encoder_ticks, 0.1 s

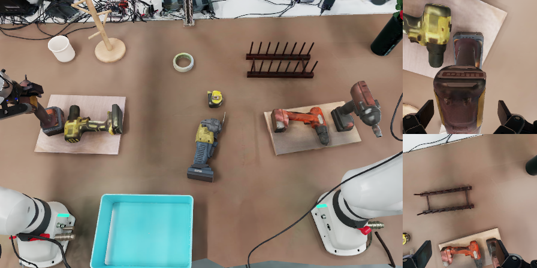R joints -4 8 -2 -79 3 90 5, 608 -568 495, 8 5 -100, -17 -98 -6, 88. L joints -18 -36 29 -166 40 150 141, 403 579 224, 36 11 -93, -28 96 0, 88. Camera -155 -28 1072, 42 -1 -91, -4 -100 -1
2005,2138,2029,1153,2083,3077,2106,88,1842,1641,2374,159,2500,3755,3652,88

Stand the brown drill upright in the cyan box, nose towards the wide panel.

2005,2138,2029,1153,2083,3077,2106,88,1843,1653,2379,160,2504,3769,3651,88
